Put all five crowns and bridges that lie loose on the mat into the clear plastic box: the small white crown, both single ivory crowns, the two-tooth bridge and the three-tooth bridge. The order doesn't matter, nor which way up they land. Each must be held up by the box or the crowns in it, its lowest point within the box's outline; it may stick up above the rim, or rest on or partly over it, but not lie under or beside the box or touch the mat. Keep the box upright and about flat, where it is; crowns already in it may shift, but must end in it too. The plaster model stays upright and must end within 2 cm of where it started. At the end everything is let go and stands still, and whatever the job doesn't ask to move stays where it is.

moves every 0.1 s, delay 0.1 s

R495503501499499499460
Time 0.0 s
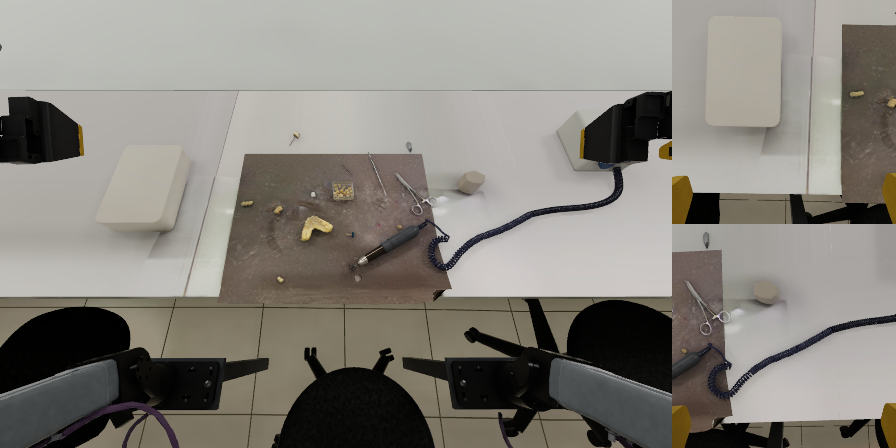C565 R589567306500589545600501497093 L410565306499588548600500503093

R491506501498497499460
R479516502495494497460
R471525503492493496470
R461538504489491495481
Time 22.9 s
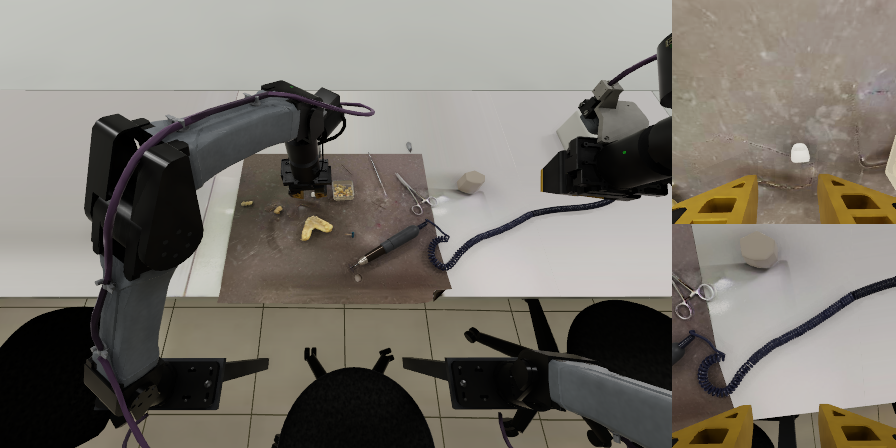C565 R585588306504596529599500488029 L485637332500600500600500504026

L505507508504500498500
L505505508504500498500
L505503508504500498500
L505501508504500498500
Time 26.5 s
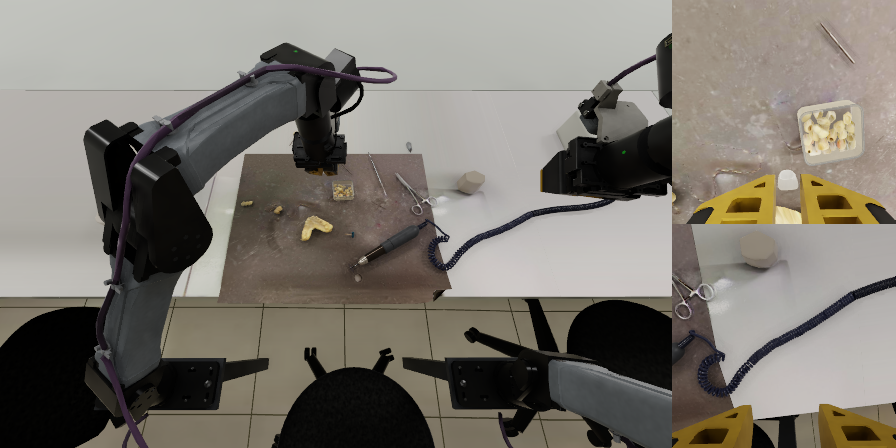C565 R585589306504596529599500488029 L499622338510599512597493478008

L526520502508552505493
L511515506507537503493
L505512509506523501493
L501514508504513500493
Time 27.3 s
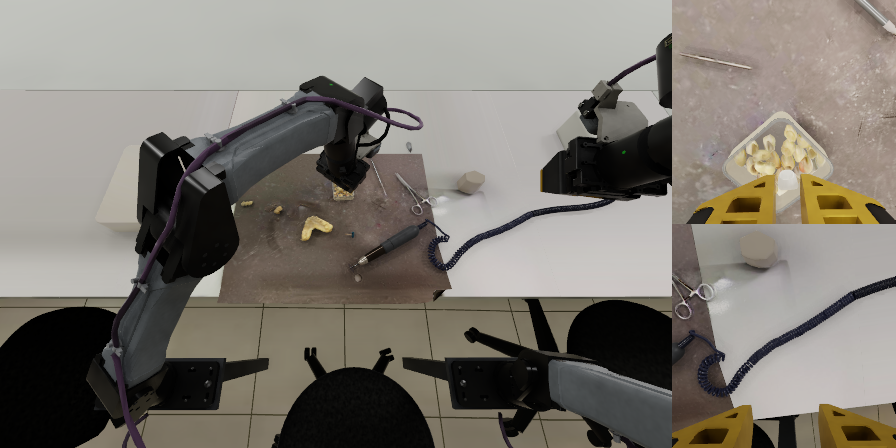C565 R585589306504596529599500488029 L506632336510599512578499438008

L500501506503502499493
L499499506502502499493
L499498506502502499493
L499498505502502499493
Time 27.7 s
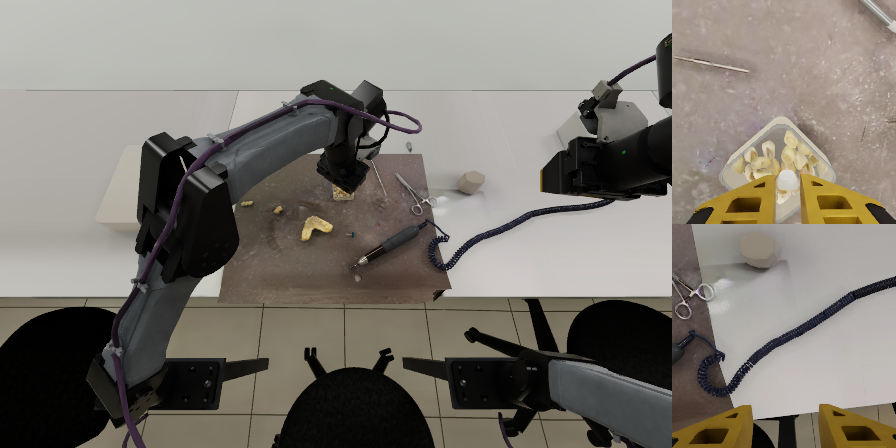C565 R585589306504596529599500488029 L506633336510599512578499437008

L499498505502502499493
L499498505
L498498504
L498498503
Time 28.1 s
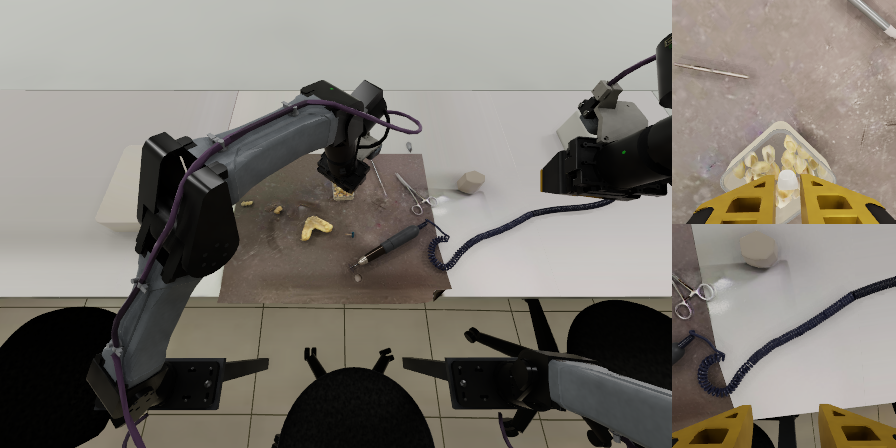C565 R585589306504596529599500488029 L506633336511598513577500436008

L497499502
L498498501
L499498501
L501496501
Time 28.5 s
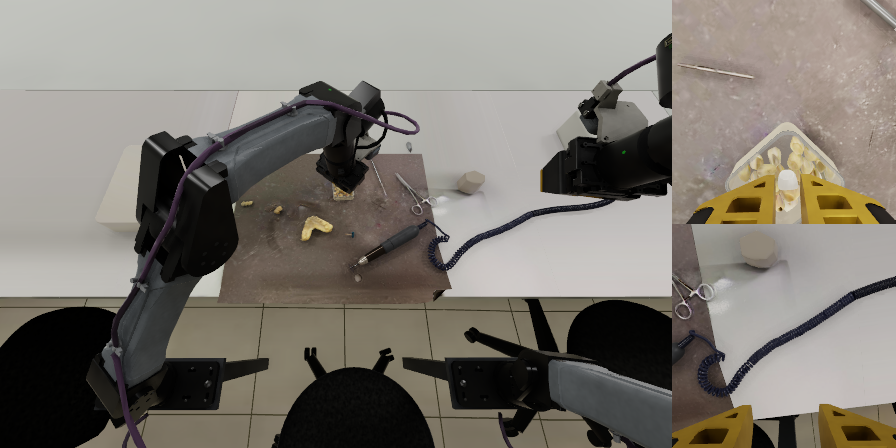C565 R585589306504596529599500488029 L505634337511599513577500436008

L501496500
L501496501
L501496501
L501496500
L501495500501500500514
L501494501501500500508
L501489500501500500505
L501484501
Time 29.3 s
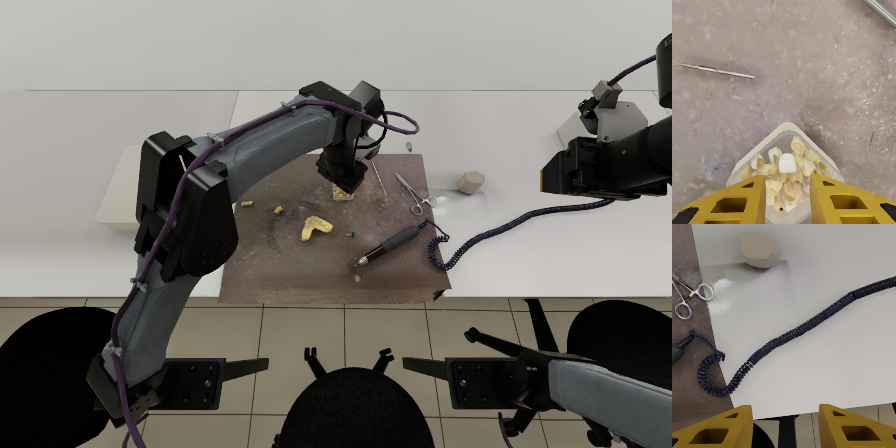C565 R585589306504596529599500488029 L506634337511599513577500436016

L501473501
L500466499
L489469495499503502500
L478478490497506505500
